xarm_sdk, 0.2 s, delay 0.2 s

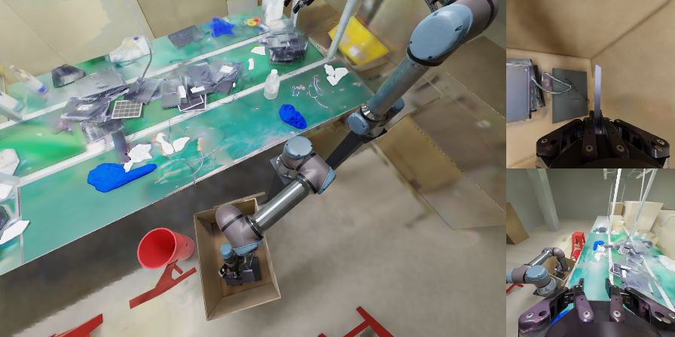R 436 99 1287, -14 77 -62, 98 17 0, 48. L -370 805 272, -52 10 -85, -80 30 52, 12. Camera -263 629 1728, 34 -17 -93, -46 -89 0
right.set_servo_cartesian([435.9, 98.9, 1286.7, 179.9, -51.9, 100.1])
right.set_gripper_position(465)
left.set_servo_cartesian([-369.8, 804.9, 271.5, 148.5, -4.6, -108.0])
left.set_gripper_position(116)

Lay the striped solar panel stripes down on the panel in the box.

right.set_servo_cartesian([436.2, 98.8, 1286.5, 179.8, -51.9, 100.1])
left.set_servo_cartesian([-395.1, 771.1, 209.4, 142.6, -0.1, -107.5])
left.set_gripper_position(0)
